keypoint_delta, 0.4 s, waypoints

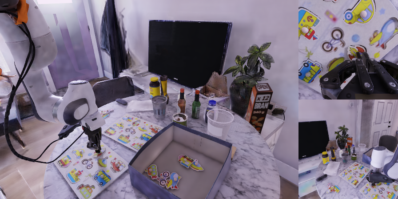R -279 573 585, 0 100 0, 4 0 100, 11. Camera 599, -3 48 88, 100 6 0

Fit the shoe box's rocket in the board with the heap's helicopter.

R502504502499500513498499492
